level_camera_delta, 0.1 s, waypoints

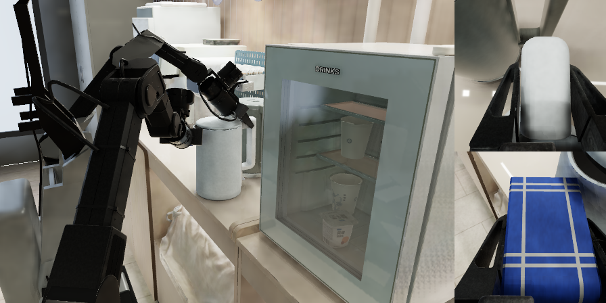R -113 305 958, 5 42 91, 100 1 -6, 52. L 66 287 1076, 61 71 36, 50 1 -86, 33. Camera 494, 0 33 94, 100 -1 0

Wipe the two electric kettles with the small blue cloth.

R516505500502505499459 L495522490496502507467
